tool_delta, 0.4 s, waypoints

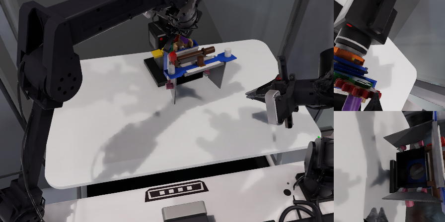R 204 565 538, -84 42 35, -23 -85 47, 0. L 45 477 686, 9 75 66, 49 -61 62, 0. Camera 698, 0 76 65, 100 0 0

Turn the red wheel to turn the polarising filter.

R500500500500500500500 L496502507505504503500
